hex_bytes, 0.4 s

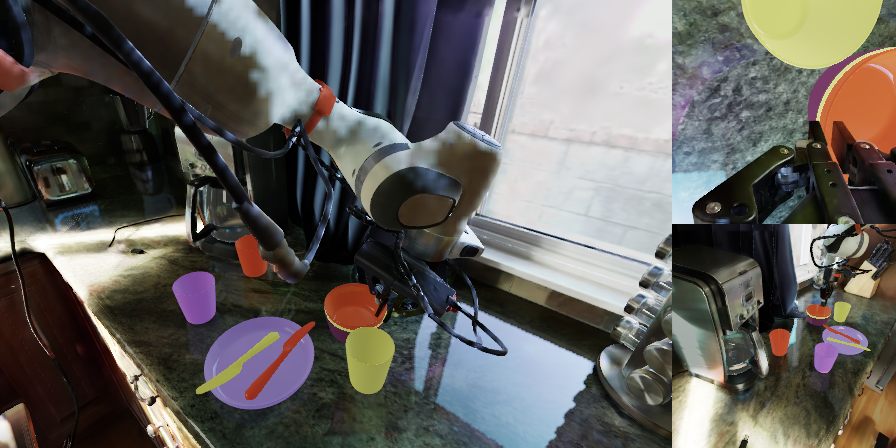R 95 421 451, -23 96 14, -80 -27 54, 14. Camera 493, 1 47 88, 100 -2 0

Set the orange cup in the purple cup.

7C4A6A6978317DE7132CE
